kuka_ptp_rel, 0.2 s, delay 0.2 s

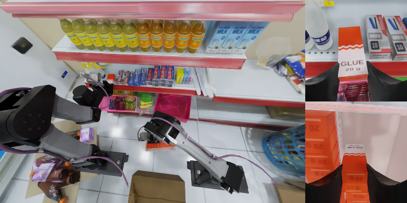R joints 59 169 72 21 -11 -38, 161 26 91, -5 30 -95, 99 15 -1, 35. L joints 15 103 22 72 16 2, 404 330 490, 99 -3 -15, -3 -100 0, 40. Camera 58 4 976, 45 8 -89, 10 -99 -4

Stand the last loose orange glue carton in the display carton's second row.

R: PTP_REL {A1 0.00, A2 0.00, A3 0.00, A4 0.07, A5 0.00, A6 0.00}
R: GRIP(51.5)
L: PTP_REL {A1 0.15, A2 0.28, A3 0.03, A4 0.69, A5 0.11, A6 -0.03}
L: GRIP(33.9)
